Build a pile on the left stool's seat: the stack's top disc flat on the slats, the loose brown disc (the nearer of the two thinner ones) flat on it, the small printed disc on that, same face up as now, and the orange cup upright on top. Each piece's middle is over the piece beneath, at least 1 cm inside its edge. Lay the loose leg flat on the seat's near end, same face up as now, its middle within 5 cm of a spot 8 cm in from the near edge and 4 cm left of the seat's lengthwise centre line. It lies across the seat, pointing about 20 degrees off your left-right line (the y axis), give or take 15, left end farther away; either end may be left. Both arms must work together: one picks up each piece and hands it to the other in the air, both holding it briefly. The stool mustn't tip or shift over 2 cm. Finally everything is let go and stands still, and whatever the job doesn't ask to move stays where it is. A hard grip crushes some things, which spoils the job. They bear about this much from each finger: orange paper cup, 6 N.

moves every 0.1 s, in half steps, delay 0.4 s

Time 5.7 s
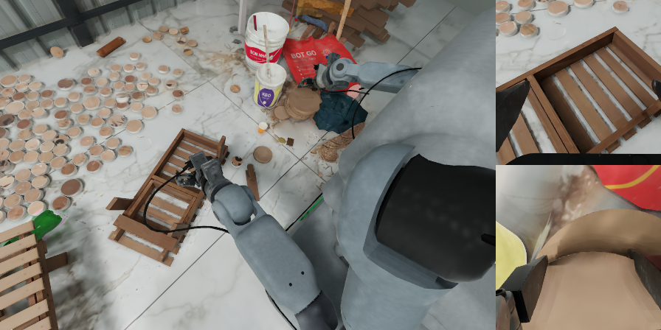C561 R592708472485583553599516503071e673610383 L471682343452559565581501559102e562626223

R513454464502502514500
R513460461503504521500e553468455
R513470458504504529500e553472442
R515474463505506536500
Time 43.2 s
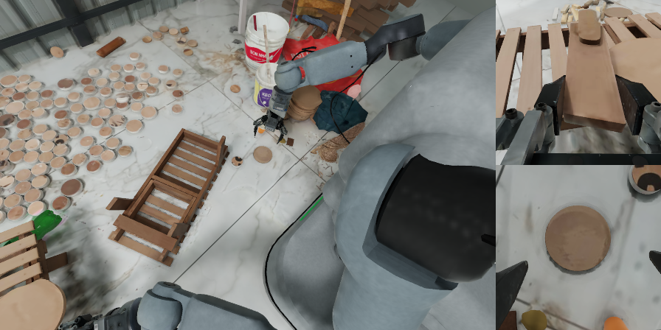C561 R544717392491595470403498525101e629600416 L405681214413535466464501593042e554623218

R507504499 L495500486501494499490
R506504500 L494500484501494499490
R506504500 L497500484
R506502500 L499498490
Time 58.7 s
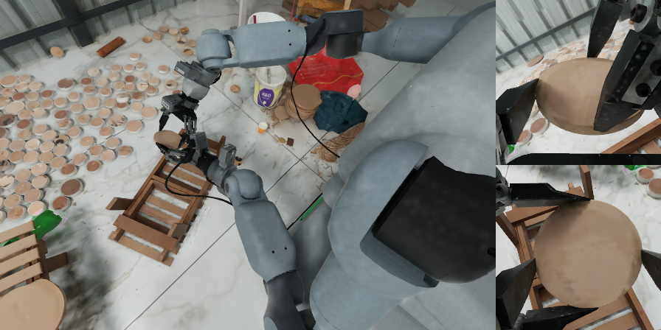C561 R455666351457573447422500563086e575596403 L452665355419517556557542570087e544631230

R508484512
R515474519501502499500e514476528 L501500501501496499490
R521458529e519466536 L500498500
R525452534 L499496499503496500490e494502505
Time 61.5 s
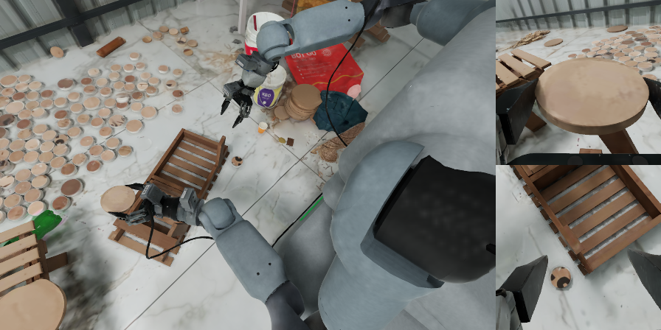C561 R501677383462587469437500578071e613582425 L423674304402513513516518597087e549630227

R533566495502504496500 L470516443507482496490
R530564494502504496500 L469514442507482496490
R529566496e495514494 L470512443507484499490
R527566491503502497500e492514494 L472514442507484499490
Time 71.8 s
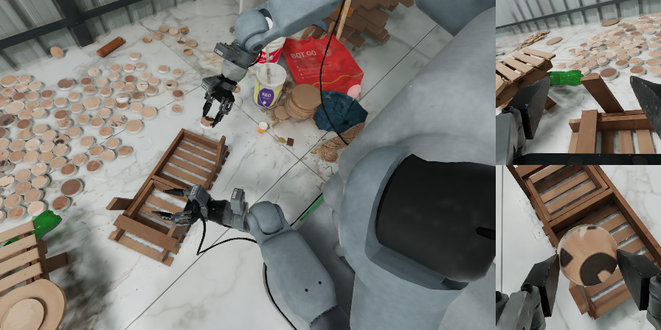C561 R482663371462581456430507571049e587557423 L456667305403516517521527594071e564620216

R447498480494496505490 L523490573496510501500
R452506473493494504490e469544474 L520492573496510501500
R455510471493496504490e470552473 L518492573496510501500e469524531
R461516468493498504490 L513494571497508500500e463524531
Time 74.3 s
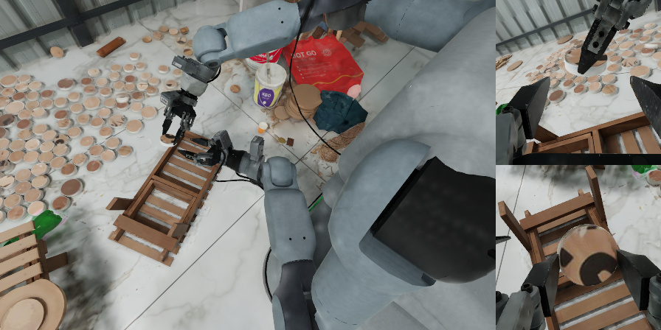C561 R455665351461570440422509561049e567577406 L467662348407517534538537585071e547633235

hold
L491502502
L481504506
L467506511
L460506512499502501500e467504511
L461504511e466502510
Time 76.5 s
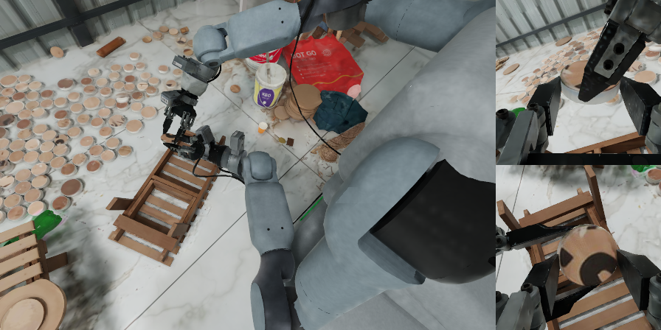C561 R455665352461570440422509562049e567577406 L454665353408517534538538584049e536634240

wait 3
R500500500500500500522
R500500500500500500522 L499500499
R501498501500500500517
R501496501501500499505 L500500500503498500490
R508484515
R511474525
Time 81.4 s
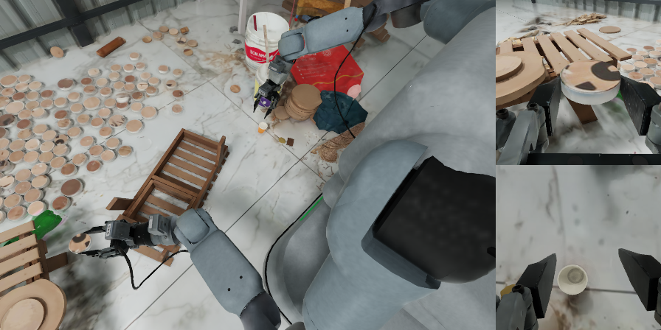C561 R536706419475590463418501557056e620581425 L409677273403518484485503599049e537626223

R518514511501500499500 L494506481503496500490e508506506
R516512512 L497506481
R511508509 L498508489
R511508509503500500500 L499506490501496499490
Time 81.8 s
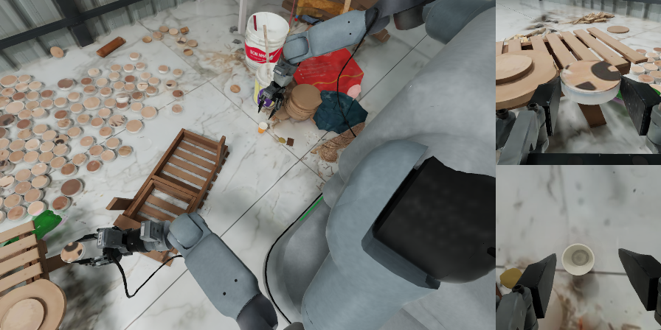C561 R541710422475590465419500558056e622582425 L406678268403518482482502598049e536626223

R511508512 L498506489
R514510509 L496504490
R511508509e507510496 L499504490
R507506507 L500502494
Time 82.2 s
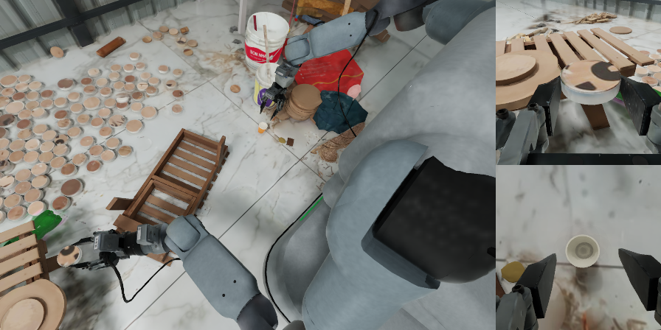C561 R543712423476591466418500558056e623582425 L405678266404518480480501598049e537627223

R501500504 L502502496
R500500503 L503504497
L503504497
L503504497
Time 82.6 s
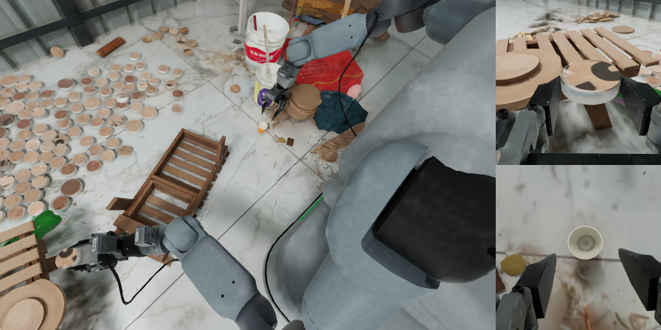C561 R545714424476591466418500557056e624583425 L404679264404519480479500598049e536627223

L503504497
hold
hold
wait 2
R500508500 L495500491500500500509
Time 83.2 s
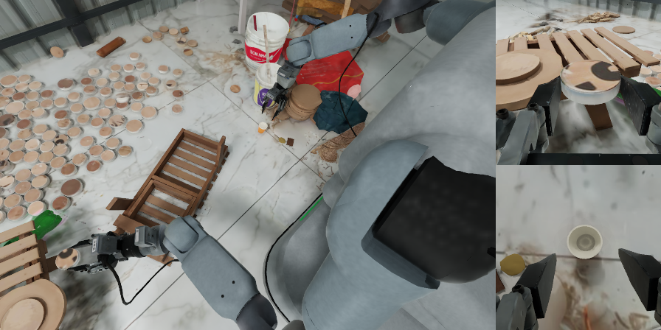C561 R545714425476591466418500558056e624583425 L404679264404519479479500598049e536627223

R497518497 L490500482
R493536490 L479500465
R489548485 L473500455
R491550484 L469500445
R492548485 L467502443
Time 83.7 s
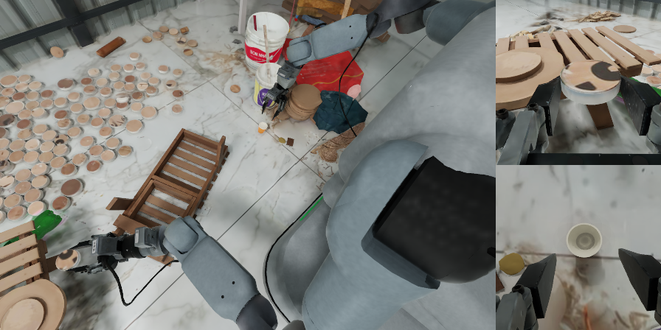C561 R545715425476591467419500558056e623585424 L404679263404519479479500598050e536626223

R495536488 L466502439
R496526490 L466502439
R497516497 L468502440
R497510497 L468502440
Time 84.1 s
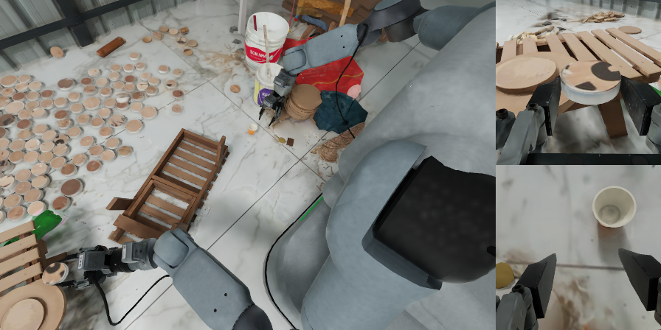C561 R543723422476591467419499558056e619590422 L398680254404519479479500598050e534624220

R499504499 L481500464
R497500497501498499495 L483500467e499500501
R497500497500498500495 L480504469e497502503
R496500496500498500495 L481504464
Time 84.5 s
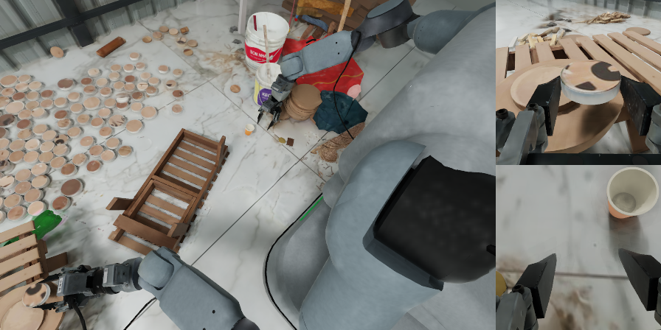C561 R543728421476591467419500558056e616593420 L391681241404519479479500598050e532621217

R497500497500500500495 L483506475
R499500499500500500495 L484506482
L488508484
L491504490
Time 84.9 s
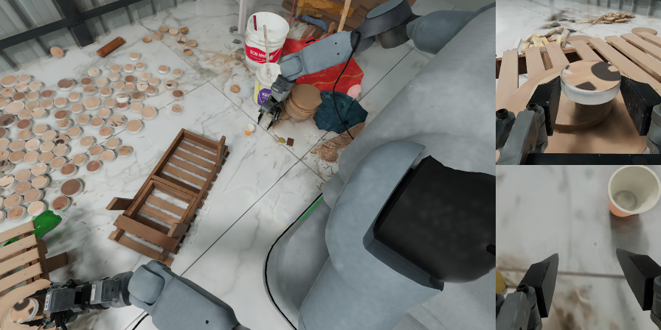C561 R542728421476591467418500558051e616593420 L388682234404519479479500598050e531621216

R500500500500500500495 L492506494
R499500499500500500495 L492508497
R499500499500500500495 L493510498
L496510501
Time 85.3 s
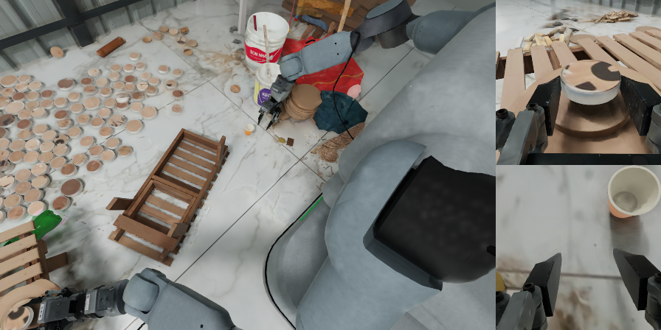C561 R542729421476591467418500558047e616593420 L386683231404519479479501598050e530621217

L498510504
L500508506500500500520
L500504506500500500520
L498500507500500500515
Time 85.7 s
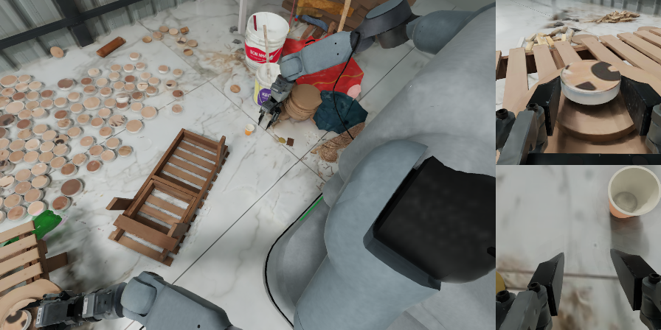C561 R542729420476591467418500558042e616593420 L385685229404519479478501598050e529621218

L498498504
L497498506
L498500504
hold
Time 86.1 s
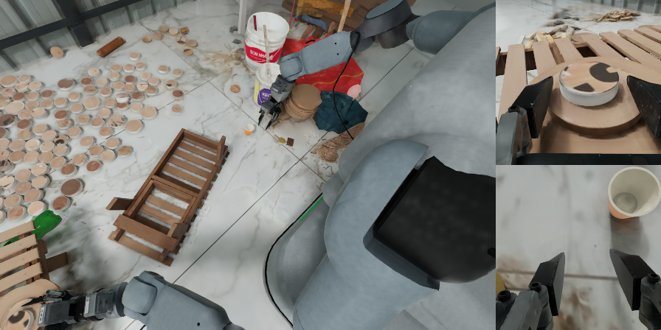C561 R542729420476591467418500558041e616593420 L385686229404519478478500598067e529622219

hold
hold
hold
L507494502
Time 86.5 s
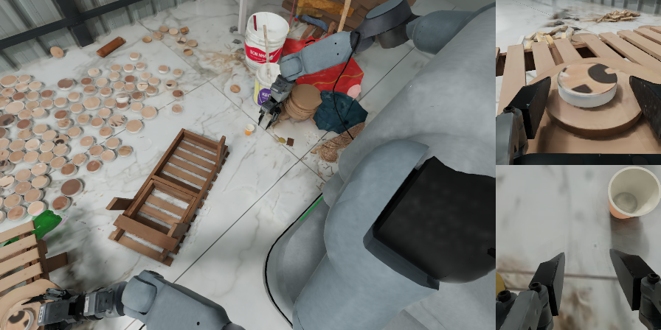C561 R542729420476591467418500558041e616593420 L385686230404519478478500598069e529622219

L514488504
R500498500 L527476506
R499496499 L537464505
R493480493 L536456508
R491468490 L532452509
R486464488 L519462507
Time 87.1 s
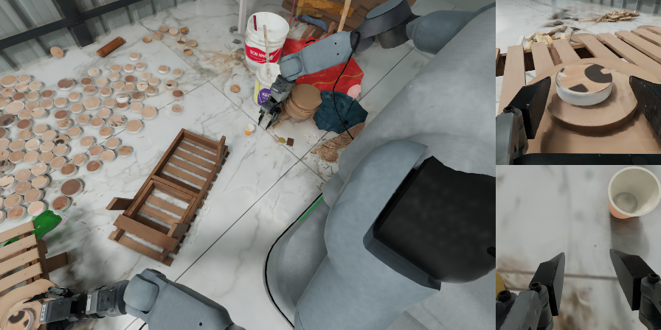C561 R542729420476591467418500558041e616593420 L387684230404519478478501598069e530621217

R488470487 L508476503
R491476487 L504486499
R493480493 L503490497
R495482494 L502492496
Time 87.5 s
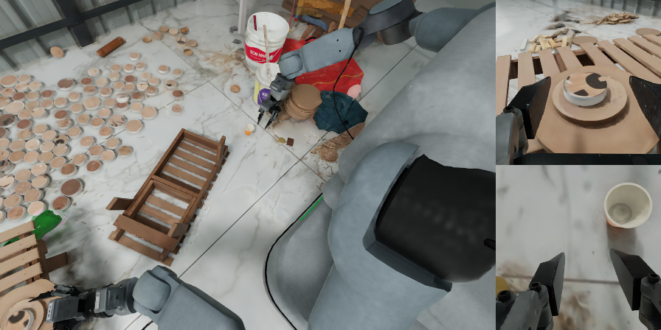C561 R541724419476592467418500558041e617591421 L394677232404519478478501598069e536618211

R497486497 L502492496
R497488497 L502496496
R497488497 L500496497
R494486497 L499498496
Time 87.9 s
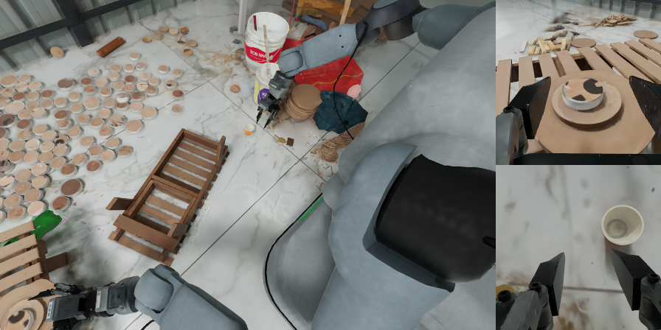C561 R539720417476591467418500557041e618588423 L395674233404519479478500598069e537616210

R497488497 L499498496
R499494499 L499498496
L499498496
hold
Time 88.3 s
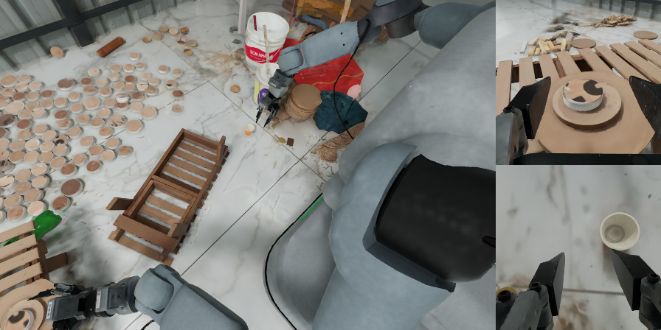C561 R538718416476591467418500557041e619587423 L395674233404519479478500598069e537616210

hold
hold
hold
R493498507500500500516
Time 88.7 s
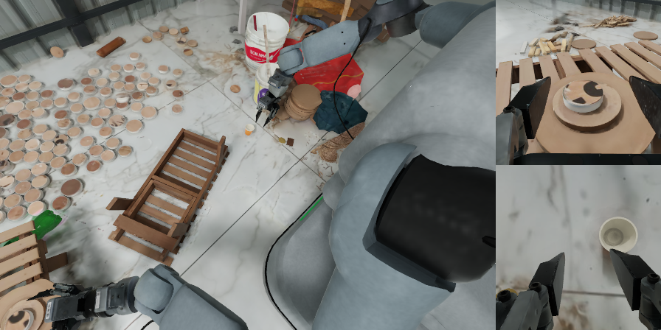C561 R537717415476591467418500557041e619586423 L395674232404519479478500598069e537616210

R484498512500500500516
R466502520500500500511
R454506523
R460522515
R473534506
R489534497
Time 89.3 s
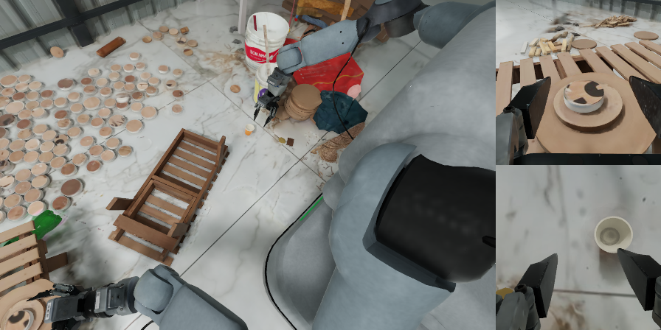C561 R535717416477591467418500558055e617587423 L395674232404519479478500598069e537616209

R492526497
R494522497
R495520494
R496518496
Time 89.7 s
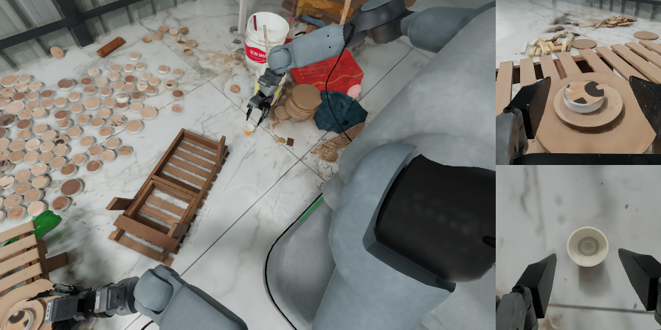C561 R528722418477591467418500557056e608591420 L395674232404519479478500598069e537616209

R496516496
R497510497
R497510497
R496512496
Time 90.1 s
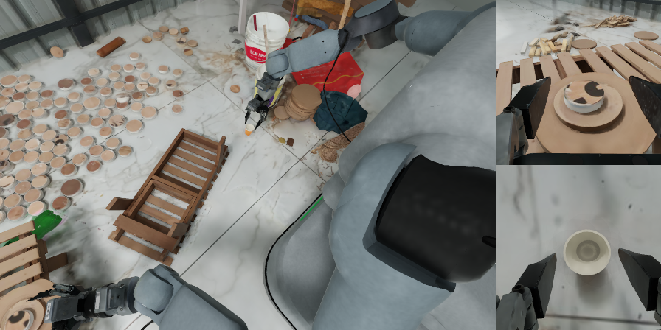C561 R527725417477591467418500558056e606594418 L395674232404519479478500598069e537616209

R496512496
R499508499500500500495
R500504500501500501495
R499502499501500501495
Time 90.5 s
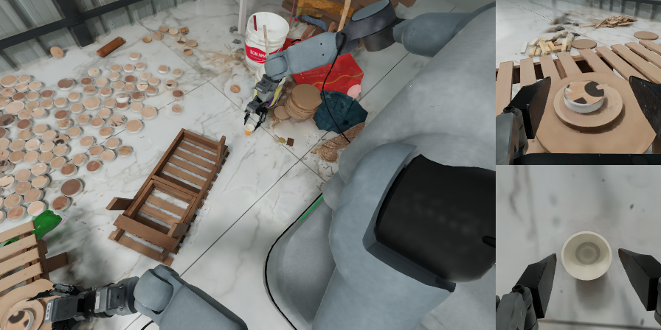C561 R527727416477591467418500558056e604595417 L395674232404519479478500598069e537616209

R500502497500498500495
R501502499500500500495
R503502500500500500495
R501502499500500500495
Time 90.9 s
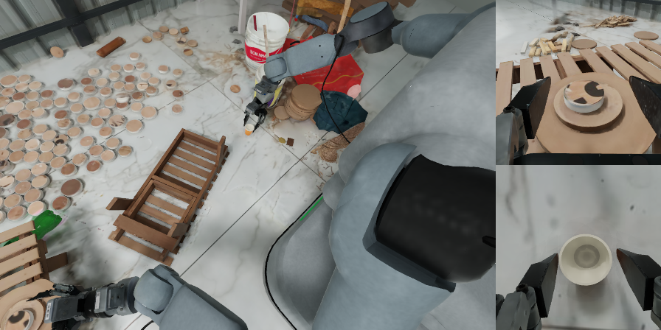C561 R526728416476591467418499558052e604596416 L395674232404519479478500598069e537616209

R500502500500500500495
R500500500500500500495
hold
hold
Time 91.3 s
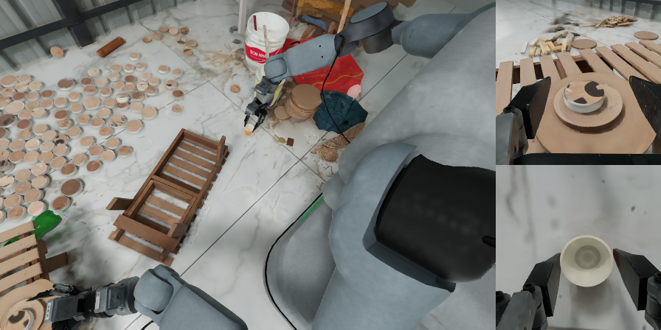C561 R526728416476591467418499558046e604596416 L395674232404519479478500598069e537616209

hold
hold
hold
hold
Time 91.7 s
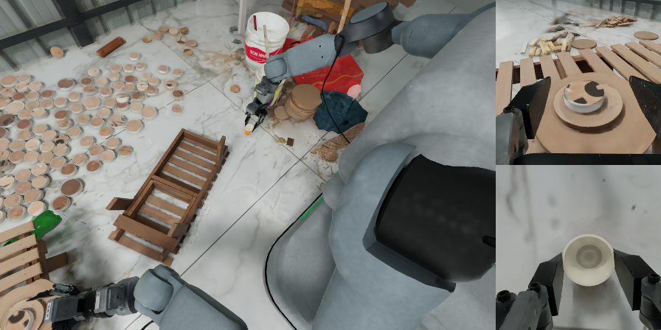C561 R526728416476591467418499558041e604596416 L395674232404519479478500598069e537616209

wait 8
R496488496
R492478491
R484462485
R478450479
R477452478
R480460481
R491478487
R496490496
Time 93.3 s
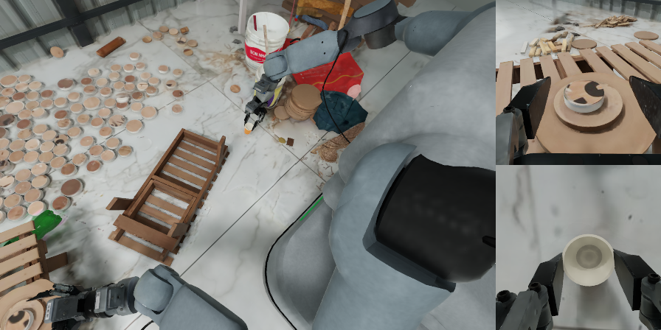C561 R524722414477592468419500558041e606593419 L395674232404519479478500598069e537616209

hold
hold
hold
hold
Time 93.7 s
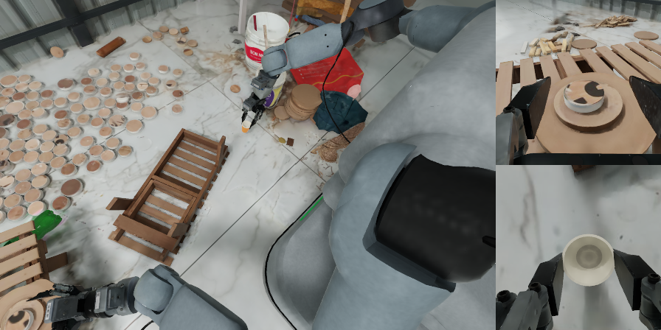C561 R521717411476591467418499558041e607590420 L395674232404519479478500598069e537616209

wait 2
R494494497 L507500507500502500495
R488490492497500500500 L513498518499504501495
R472482484496500501500 L525496537496508501495
R463476480496500504500 L537498553496510501495
R456472478496500504500 L544498560497512500495
R454472476496500504500 L544496563496514498495
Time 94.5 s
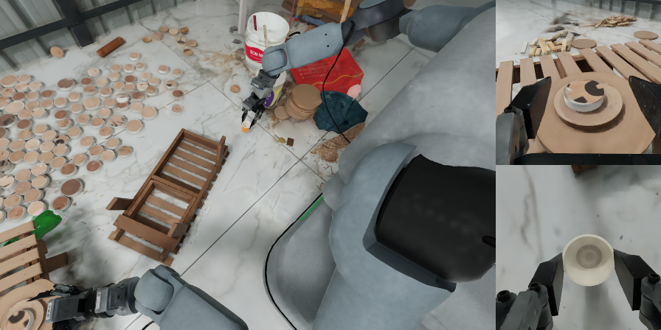C561 R521716410477591467419500558041e606589420 L396673233404518479479501598066e538616209

R450470475496500504500 L545494562494514500495
R454470479496500504500 L546496563496512501495e525502501
R453470481496500504500 L549500563496512501500e527504503
R454472482497502503500 L548498562496512501500
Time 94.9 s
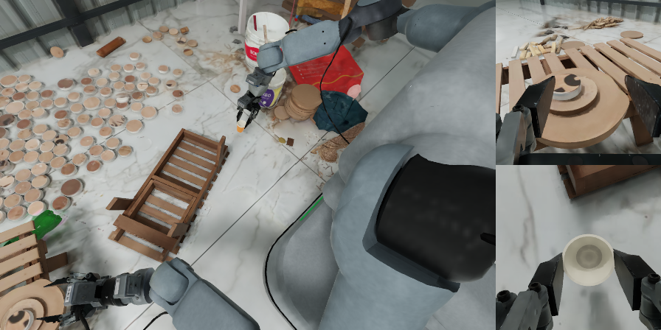C561 R514711407475590464419500558041e604589420 L402672242403517485486504599061e541615208

R451472482497502503500 L547496560494512500500
R453472481494500503500 L548496562494512500500
R451472482494500503500e478508488 L548496562496512501500
R453472486496502504500e481508488 L548498562497512500500
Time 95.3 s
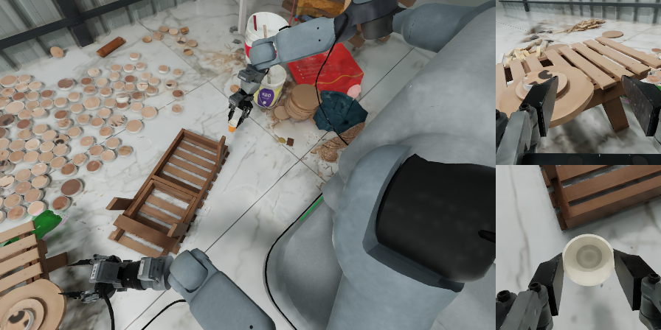C561 R505705402472588461419500559041e599588419 L411671254401515493494508599056e545615207

R453472481496502504500 L547496560496514498500
R456474481496502504500 L547494560494514500500
R453470481496502504500 L548496559496512501500e524506505
R454472482494502503500 L548496562496512501500e525508510
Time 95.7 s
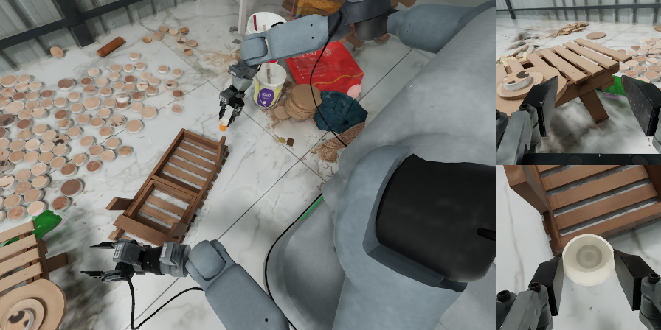C561 R495699398470586458419501559041e594589417 L420670265401514500502513599056e548614207

R453470478 L548496562494512500500
R454470479497500503500 L547494560496512498500
R456470478496500504500 L546496563497512500500
R456472478496502504500 L545494562496512501500
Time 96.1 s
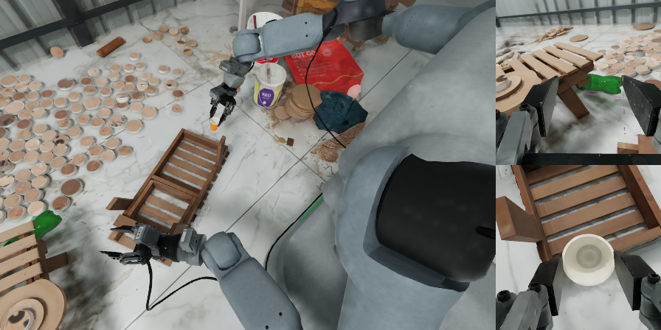C561 R486693394468583455420501560041e590589416 L429669277401514509511517598056e551614207

R459472475496502504500 L544496563494512500500
R459470472496502504500 L542492564496512501500
R460470471494502503500 L541490566496512501500
R461470468494500503500e481508485 L541492566497512500500
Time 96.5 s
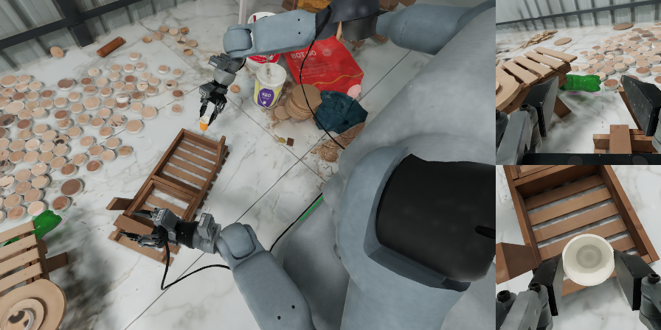C561 R476686388466581452420502560041e583588413 L439668290403514517520522595056e553615208

R465470467496500504500e485510487 L539490567497512500500
R466472463496502504500 L538492566496512501500
R471474459494502503500 L535490568496512501500
R470470452493500504500 L535492568496512501500e510518520
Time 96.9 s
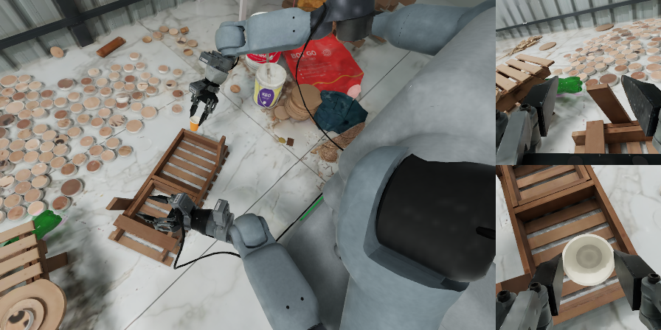C561 R469681383464579450421502561041e580587411 L447667301404515524527526593056e554616209

R473470455496500504500 L533490570497512503500e510518523
R474470453496500504500 L533492570497512500500
R477470448496500504500 L532492571497514500500
R480470448496500504500 L530490572496514501500
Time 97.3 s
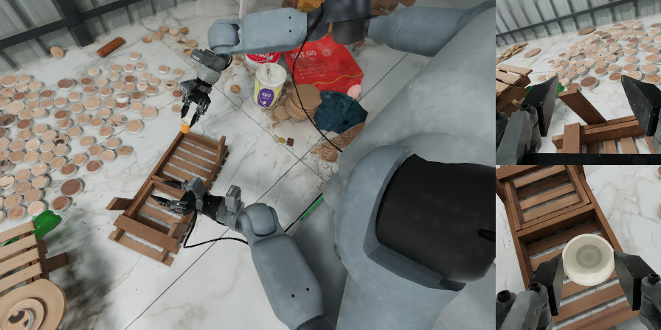C561 R462674375461575447421503562041e577588409 L455665315406515532535531588056e554619212

R484472447 L528492569496512501500
R488478451497500503500 L524490565497510500500
R492482461 L516494548497508500500
R496488471497500503500 L514492539499506501500
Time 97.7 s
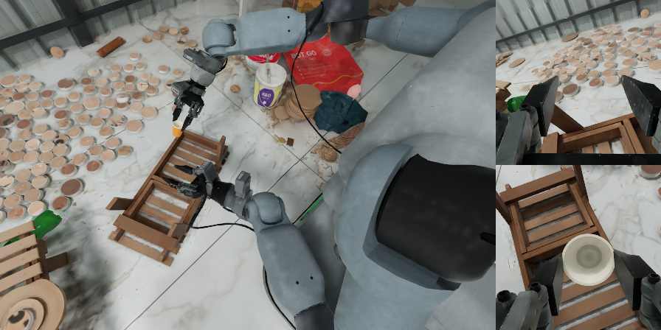C561 R458669367459573445422503562041e576588408 L460665327409516539542533585056e555622216

R496490474 L511494536499506501500
R498492477 L511496533
R498492480497500500500 L507496526500504500500
R497494484 L509498522
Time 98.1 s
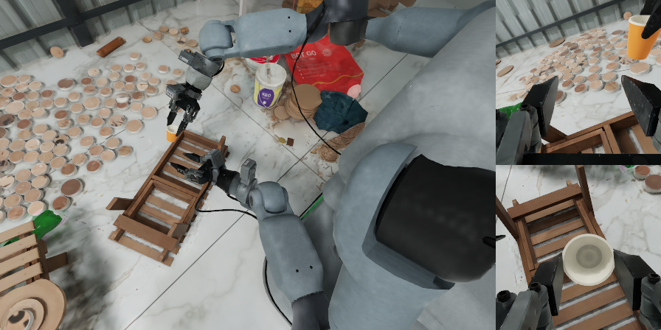C561 R456665359458572444422503563041e575589407 L464663337412517543547536581056e553625220

R498498489 L505498517499504501500
R498496486 L506498519
R498496486 L506496519
R498496483499498501500 L506496519500504500500e486504505
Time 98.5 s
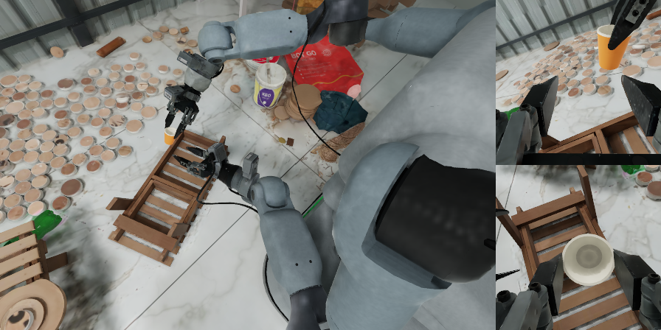C561 R456663355458571443422504563041e575589407 L466663343413517546549537579056e553627223

R498496486 L506496516e483502502
R498498491 L502496509
R497498494 L503498506
R499500496
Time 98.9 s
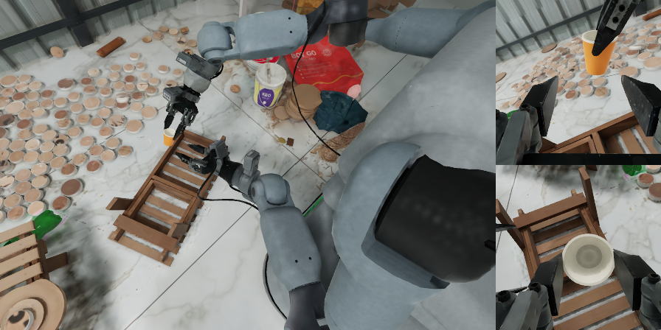C561 R455662353458570443422504563041e575589407 L467663345414517547550538578056e552628224

R499500496 L500498503
R499500496 L500498503
hold
hold
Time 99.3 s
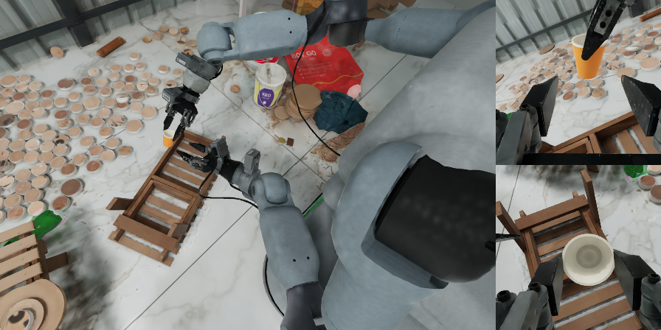C561 R455662353458570443422504562041e575589407 L467663346414517548551538578056e550628224

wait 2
L493500507
L484500512
L469504517
L464506519
L464504517
L481502509
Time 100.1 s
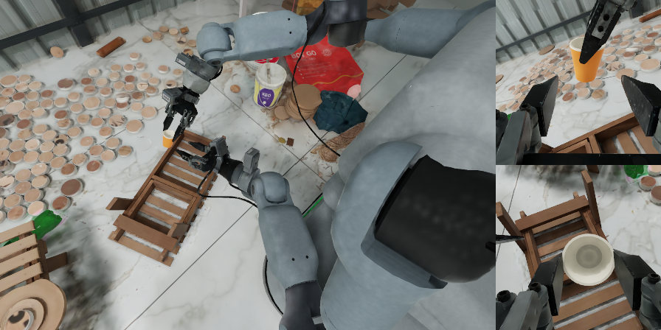C561 R455662352458570442422504562041e575589407 L466662348414517548551538577056e549629226

L484504506
L484506509
L481504509
L484504506
